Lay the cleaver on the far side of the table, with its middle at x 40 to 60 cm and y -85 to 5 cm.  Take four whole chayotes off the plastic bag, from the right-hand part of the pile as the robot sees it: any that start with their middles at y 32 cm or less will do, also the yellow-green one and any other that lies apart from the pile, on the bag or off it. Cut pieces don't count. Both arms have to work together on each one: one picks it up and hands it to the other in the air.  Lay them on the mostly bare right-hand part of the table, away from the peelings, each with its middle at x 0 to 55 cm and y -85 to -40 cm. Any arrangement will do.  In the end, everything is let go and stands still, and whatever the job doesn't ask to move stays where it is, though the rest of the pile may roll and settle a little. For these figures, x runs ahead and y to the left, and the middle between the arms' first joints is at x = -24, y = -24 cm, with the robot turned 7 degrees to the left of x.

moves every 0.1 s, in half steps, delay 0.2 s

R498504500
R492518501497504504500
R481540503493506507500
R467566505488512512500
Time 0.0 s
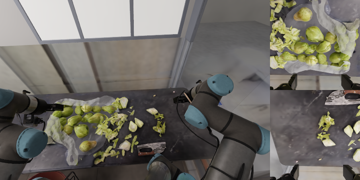C545 R565636365496588547400501491087 L382634349494587548401499489088

R453594505483516516500
R439620500479520519500
R424644494474524522500
R411666486472528522500
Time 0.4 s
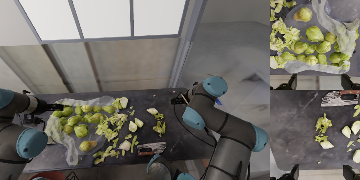C545 R561643365494590543400495496087 L382634349494587548401499489088

R399684474468532521500
R389696460465536519500
R382706443463538516500
R378710426462540512500
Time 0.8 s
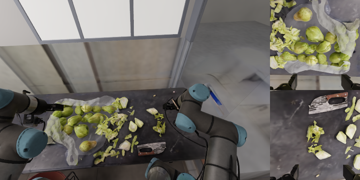C545 R548666363490594532402485511087 L382634349494587548401499489088

R381708410460540508500
R386704393463540502500
R396696380464540498500
R407684372468538495500
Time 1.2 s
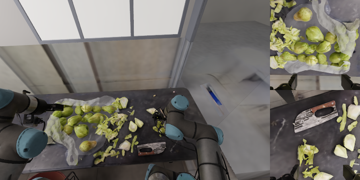C545 R536688355489597520405484527087 L382634349494587548401499489088

R422670368471536491500
R436652370476532488500
R451632377480528489500
R463610391484524487500
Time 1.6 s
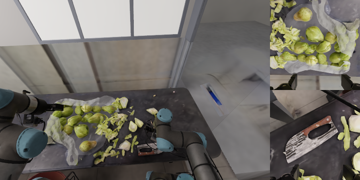C545 R524712338494600507411492545087 L382634349494587548401499489088

R474588409487520490500
R482562432491514492500
R491540456495510495500
R494522473496506497500
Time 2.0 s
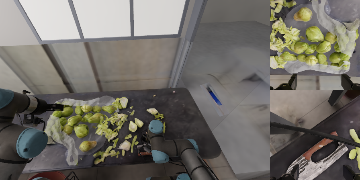C545 R520723327499600501415498553087 L382634349494587548401499489088

R498512486
R499506492
R499504496
hold
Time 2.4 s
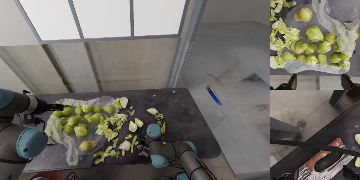C545 R520725325500600500416500554087 L382634349494587548401499489088

hold
hold
hold
hold
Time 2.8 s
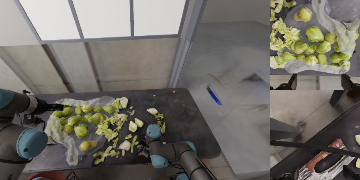C545 R520725324500600500416500555087 L382634349494587548401499489088

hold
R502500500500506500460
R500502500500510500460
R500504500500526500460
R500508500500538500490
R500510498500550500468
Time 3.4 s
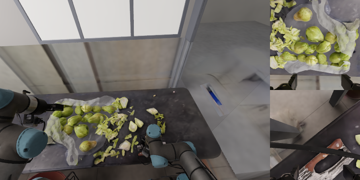C545 R520726324500600500418500557074 L382634349494587548401499489088

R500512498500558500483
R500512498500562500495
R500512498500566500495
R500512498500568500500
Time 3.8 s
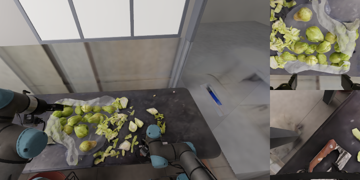C545 R520727324500600500434500575042 L382634349494587548401499489088

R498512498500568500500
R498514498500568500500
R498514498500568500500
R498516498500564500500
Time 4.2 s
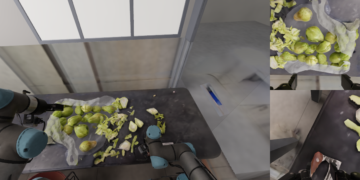C545 R520728324500600500454500589042 L382634349494587548401499489088

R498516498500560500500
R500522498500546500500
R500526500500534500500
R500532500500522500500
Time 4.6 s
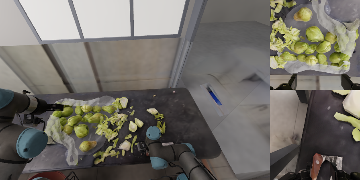C545 R519730324500600500479500598042 L382634349494587548401499489088

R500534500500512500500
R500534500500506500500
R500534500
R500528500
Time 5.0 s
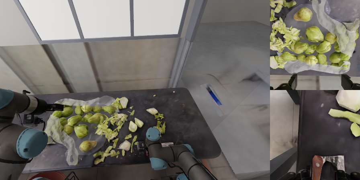C545 R519734324500600500487500599042 L382634349494587548401499489088

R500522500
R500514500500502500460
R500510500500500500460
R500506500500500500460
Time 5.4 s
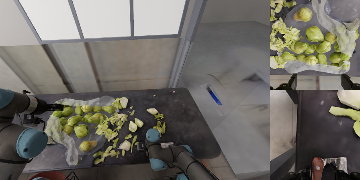C545 R519737324500600500488500599042 L382634349494587548401499489088

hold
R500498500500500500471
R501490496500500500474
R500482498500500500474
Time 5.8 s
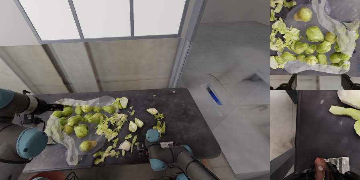C545 R519738323500600500488500599026 L382634349494587548401499489088

R500474500500500500474
R500468502
R500464502
R500464502
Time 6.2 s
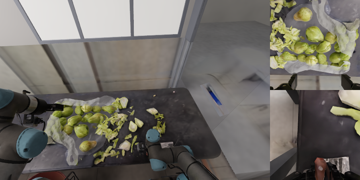C545 R519736323500600500488500599026 L382634349494587548401499489088

R500462502
R499462504
R499462504
R499468504
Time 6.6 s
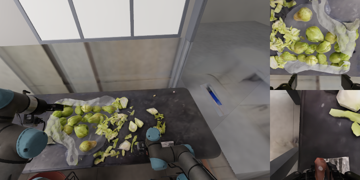C545 R519732323500600500488500599026 L382634349494587548401499489088

R500474502
R500482502
R500488502
R500492502
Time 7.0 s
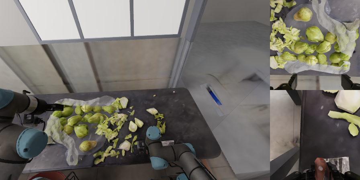C545 R519728323500600500488500599026 L382634349494587548401499489088

R500494502
R500496502
hold
hold
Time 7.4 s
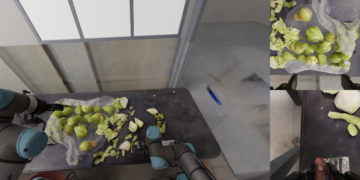C545 R519727323500600500488500599026 L382634349494587548401499489088

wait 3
R500504500
R500508500
R500516500
R500524498
R500532498
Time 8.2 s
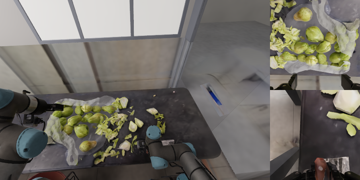C545 R519728323500600500488500599026 L382634349494587548401499489088

R500536498
R500538498
R500538498
R500536498
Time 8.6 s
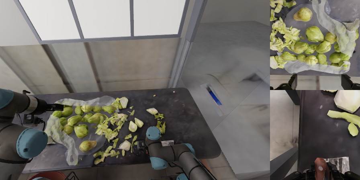C545 R519732324500600500488500599026 L382634349494587548401499489088

R500532498
R500526498
R501520496
R501514496500500500516
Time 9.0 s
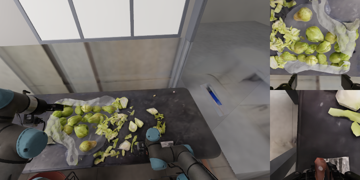C545 R519735324500600500488500599026 L382634349494587548401499489088

R501510496500500500516
R500506498500500500516
R500504498500500500516
R502500498498500500513
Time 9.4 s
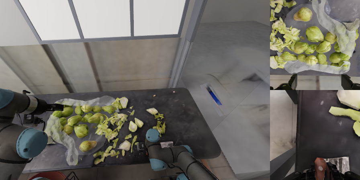C545 R519737323500600501488499599028 L382634349494587548401499489088

R502498498
R507494497
R510490500
R518490503
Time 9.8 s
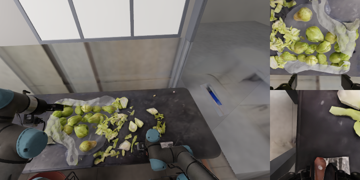C545 R520737323500600500488500599042 L382634349494587548401499489088

R526492504
R532494505
R534496503
R528500500
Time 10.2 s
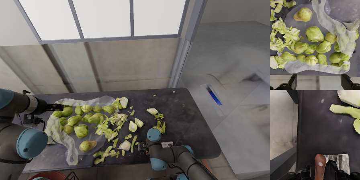C545 R522736324500600500488500599042 L382634349494587548401499489088

R526500500
R526500500
R522500500
R522500500
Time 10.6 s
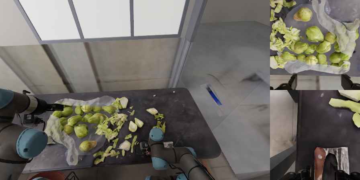C545 R525735324500600500488500599042 L382634349494587548401499489088

R522500500
R522500500
R518500499
R518500501
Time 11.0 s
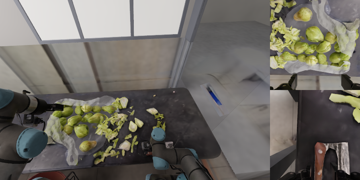C545 R528735324500600500488500599042 L382634349494587548401499489088

R516500501
R514502500500502500500
R514502500
R512502498
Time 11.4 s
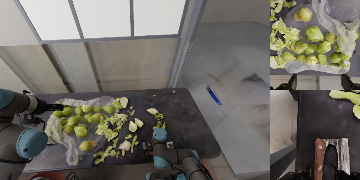C545 R530735324500600500488500599042 L382634349494587548401499489088

R512500500
R510500500
R510500500
R510500500
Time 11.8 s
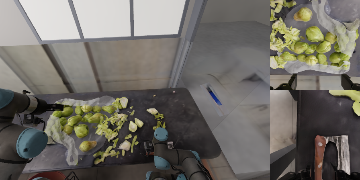C545 R531735325500600500489500599042 L382634349494587548401499489088

R509500497
R509500497
R509500497
R508500499
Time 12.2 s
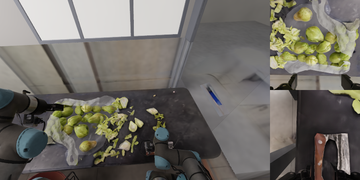C545 R532735325500600500489500599042 L382634349494587548401499489088

R508502499
R508502499
R508502499
R508500499
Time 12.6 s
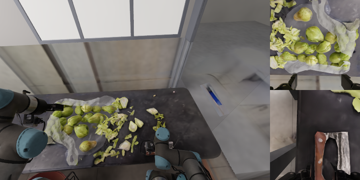C545 R533735325500600500489500599042 L382634349494587548401499489088

R506500499
R504500499
hold
hold
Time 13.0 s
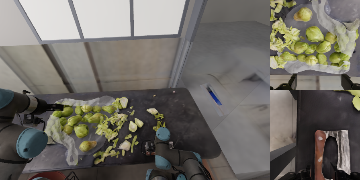C545 R534735325500600500489500599042 L382634349494587548401499489088

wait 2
R500502498
R500504498
R500510498
R500514500500498500500
R500514500
R498514500
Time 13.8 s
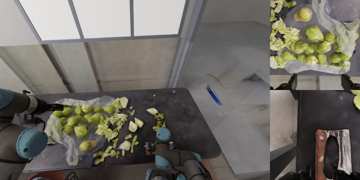C545 R534736324500600500489500599042 L382634349494587548401499489088

R498510500500498500460
R498508500500498500460
R498506500500498500460
R500504500
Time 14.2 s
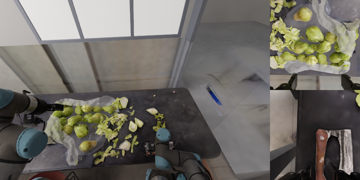C545 R534738324500600500488500599035 L382634349494587548401499489088

R500498500500500500472
R498492498500500500473
R498484498500500500473
R500476500500500500473
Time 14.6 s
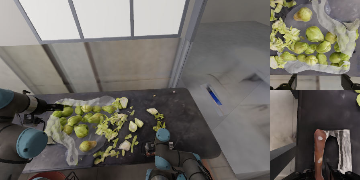C545 R534738324500600500488500599026 L382634349494587548401499489088

R499470504
R499466504
R499464504
R499462504
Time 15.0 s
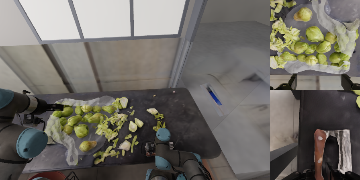C545 R534735324500600499488501599026 L382634349494587548401499489088

R499462504
R499462504
R499468504
R500474502
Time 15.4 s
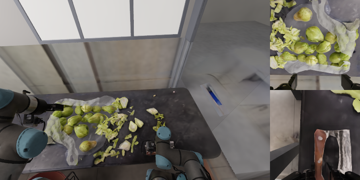C545 R534731324500600499488501599026 L382634349494587548401499489088

R500482502
R500488502
R499492504
R499494504
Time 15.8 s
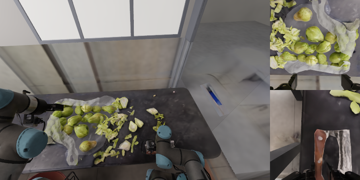C545 R534729324500600499488501599026 L382634349494587548401499489088

R499496504
hold
hold
hold
